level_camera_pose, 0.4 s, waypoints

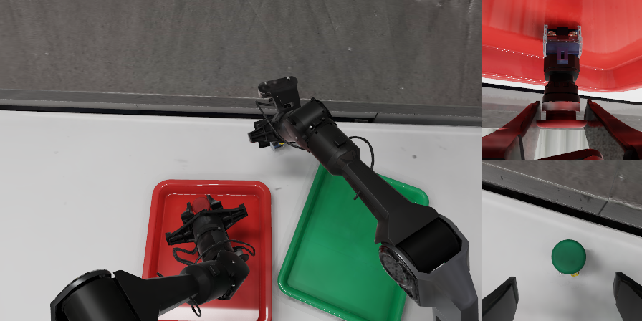R 66 777 475, -13 86 49, 96 -1 28, 74. L -99 828 320, -24 59 77, -94 6 -34, 37. Camera 898, -2 89 46, 100 2 0
R517694369487586549596499528074 L475707330476559577406506466037

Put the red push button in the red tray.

R517694369487586549596499528073 L473708329474559577406503465026
